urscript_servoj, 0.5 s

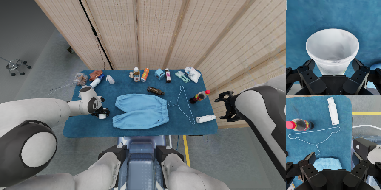R joints -8 -29 -17 -137 -8 108 26, 354 -432 365, -1 2 -100, -100 2 1, 85. L joints 24 18 -8 -142 9 137 -44, 352 358 26, -38 -5 -92, 13 -99 0, 85. Camera 231 -3 853, 38 0 -93, 2 -100 1
servoj([-0.1465, -0.5096, -0.2897, -2.3913, -0.1319, 1.8823, 0.4504]) # right
rq_move(0) # right
servoj([0.4141, 0.3121, -0.1366, -2.4813, 0.1494, 2.3937, -0.7634]) # left
rq_move(0) # left

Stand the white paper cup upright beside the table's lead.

servoj([0.4139, 0.3065, -0.1342, -2.4835, 0.1495, 2.3942, -0.7636]) # left
rq_move(66) # left
